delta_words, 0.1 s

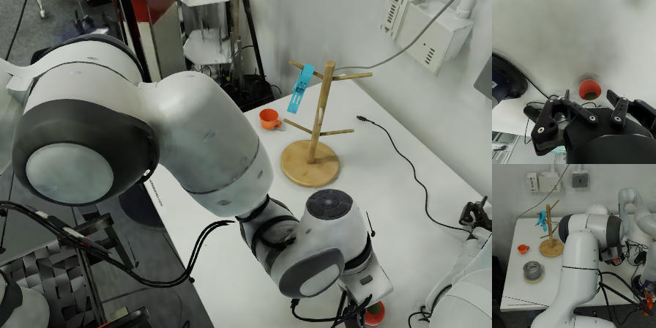R 249 821 269, 36 92 -16, 39 1 92, 87. Camera 865, 0 78 62, 100 0 0

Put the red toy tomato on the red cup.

R right 12 down 11 away 2 tipaway 1
